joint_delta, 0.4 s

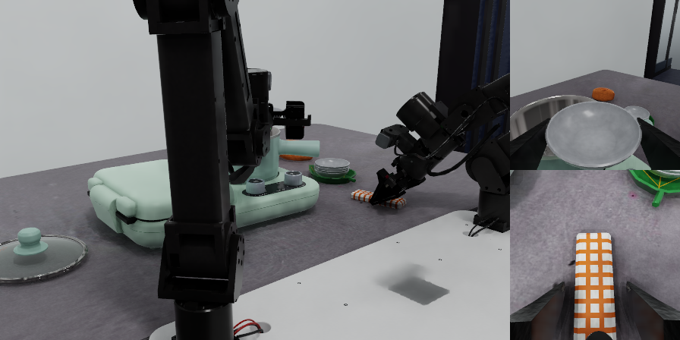R joints 14 40 7 -15 0 0, 206 -255 13, 62 15 -77, 24 -97 1, 57. L joints -50 87 27 61 -4 2, 284 -11 193, 69 -72 -1, -72 -69 0, 78. Camera -440 593 361, 75 -61 -27, -63 -78 0

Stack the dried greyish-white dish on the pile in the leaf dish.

R519466585378509507504 L500500500500500500488
